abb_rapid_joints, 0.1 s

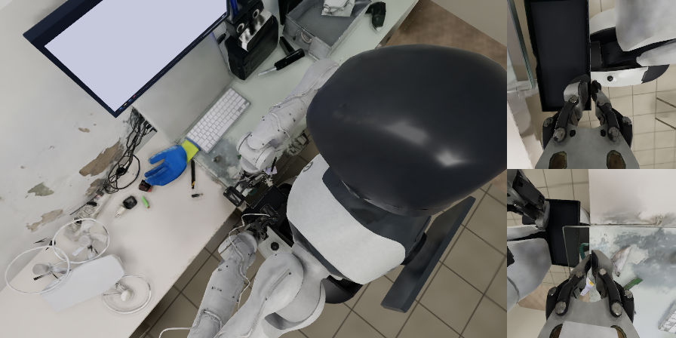R joints -15 -76 1 -104 -16 1 76, 251 98 54, -11 31 -94, 99 0 -12, 0. L joints 50 -8 2 -135 71 -22 -20, 115 163 -22, -5 -54 -84, -99 10 -1, 2. Camera 147 190 983, 14 -16 -98, -76 -65 0
T_ROB_R: MoveAbsJ [-14.6,-76.5,1.1,-103.6,-16.4,1.1,76.0], vmax, fine, tool0;
T_ROB_R: g_MoveTo 0.0;
T_ROB_L: MoveAbsJ [49.7,-8.0,1.9,-135.0,70.7,-22.0,-20.4], vmax, fine, tool0;
T_ROB_L: g_MoveTo 1.9;

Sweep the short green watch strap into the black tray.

T_ROB_R: MoveAbsJ [-14.7,-76.4,0.9,-103.5,-16.4,1.1,75.9], vmax, fine, tool0;
T_ROB_L: MoveAbsJ [49.7,-8.1,1.9,-135.0,70.7,-22.0,-20.4], vmax, fine, tool0;
T_ROB_L: g_MoveTo 0.0;
